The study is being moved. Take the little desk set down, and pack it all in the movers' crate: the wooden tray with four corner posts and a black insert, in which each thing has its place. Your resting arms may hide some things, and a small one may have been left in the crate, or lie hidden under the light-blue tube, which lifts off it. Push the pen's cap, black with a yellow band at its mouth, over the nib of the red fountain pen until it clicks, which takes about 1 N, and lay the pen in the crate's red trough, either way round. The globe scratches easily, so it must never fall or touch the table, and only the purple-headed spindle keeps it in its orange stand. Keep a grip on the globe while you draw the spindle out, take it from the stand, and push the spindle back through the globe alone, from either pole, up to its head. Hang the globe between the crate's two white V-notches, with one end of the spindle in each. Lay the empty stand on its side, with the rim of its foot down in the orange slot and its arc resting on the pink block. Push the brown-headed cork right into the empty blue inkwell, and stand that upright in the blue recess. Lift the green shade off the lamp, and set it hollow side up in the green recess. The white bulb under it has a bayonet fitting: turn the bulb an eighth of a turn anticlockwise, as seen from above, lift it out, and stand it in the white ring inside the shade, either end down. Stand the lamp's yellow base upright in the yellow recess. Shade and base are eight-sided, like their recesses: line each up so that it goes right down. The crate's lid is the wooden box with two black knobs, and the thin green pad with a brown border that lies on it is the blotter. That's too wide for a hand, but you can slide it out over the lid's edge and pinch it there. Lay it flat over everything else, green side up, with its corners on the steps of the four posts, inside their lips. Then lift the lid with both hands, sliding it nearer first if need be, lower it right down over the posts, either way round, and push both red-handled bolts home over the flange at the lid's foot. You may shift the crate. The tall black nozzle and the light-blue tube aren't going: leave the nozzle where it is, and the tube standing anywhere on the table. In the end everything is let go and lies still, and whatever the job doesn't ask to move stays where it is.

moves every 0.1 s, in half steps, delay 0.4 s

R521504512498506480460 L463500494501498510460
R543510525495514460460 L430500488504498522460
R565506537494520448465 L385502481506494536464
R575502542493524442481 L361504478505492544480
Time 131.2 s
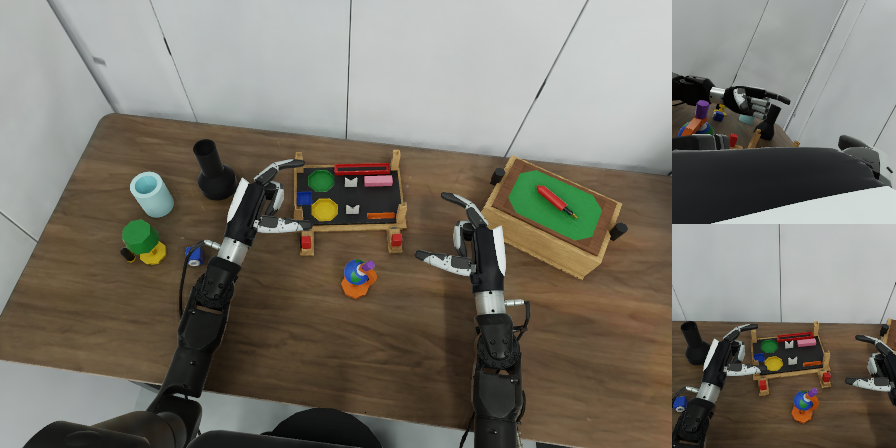C561 R541674345408477532539457581095e558695239 L484673360597477500488453588095e432695265

R582500545489524441494 L352504475502490550493
R582500547487526441500 L354504472500490554500
R584500547480528444500 L356502470496488557500
R584498547474528451500 L356502470494488557500
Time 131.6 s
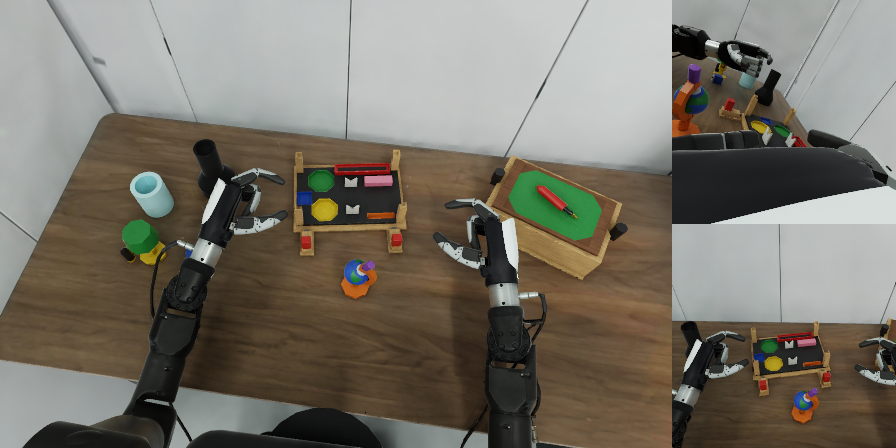C561 R551678351410509543534450580035e565693243 L467673357600494503495449586035e418692261

R586496545467532459500e495482577 L355504468491486559500
R588494544464534464500e441490597 L357506468485484560500
R577488540464540482500 L360512472480482557500
R571488538461542490500 L360518474476480555500
